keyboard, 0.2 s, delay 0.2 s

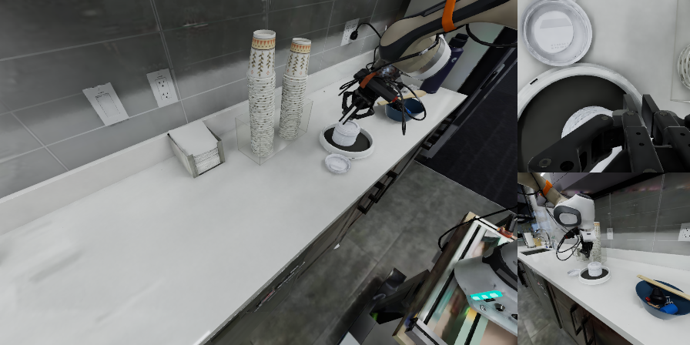R 325 444 678, -43 90 -5, -72 -31 62, 12. Camera 579, 0 74 68, 100 0 0

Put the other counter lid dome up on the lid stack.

> d2 f3 s22 k3 e6 j5 z7
